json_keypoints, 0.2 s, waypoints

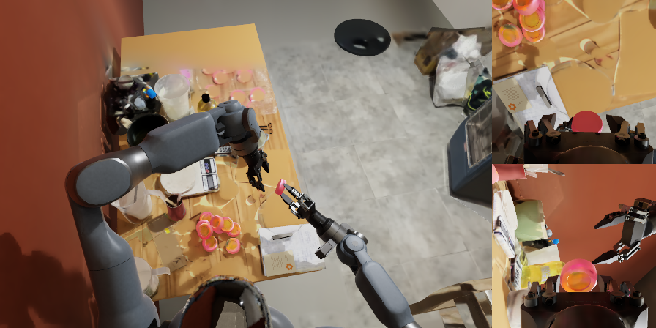R 483 -123 169, 61 78 16, 3 -22 97, 53. L 487 -61 218, -9 -36 -93, 99 -15 -4, 72. Camera 16 -27 1146, 49 3 -87, 7 -100 1
{"right": {"points": [410.4, -216.5, 149.6, 482.3, -115.0, 133.7, 484.3, -131.4, 204.5]}, "left": {"points": [498.2, -18.2, 330.0, 532.4, -67.9, 216.6, 441.8, -54.1, 220.4]}}

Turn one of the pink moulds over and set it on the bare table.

{"right": {"points": [432.7, -219.7, 167.9, 499.6, -123.4, 127.8, 503.5, -120.3, 189.6]}, "left": {"points": [440.1, 15.9, 308.3, 489.3, -16.3, 194.0, 397.4, -11.3, 190.2]}}
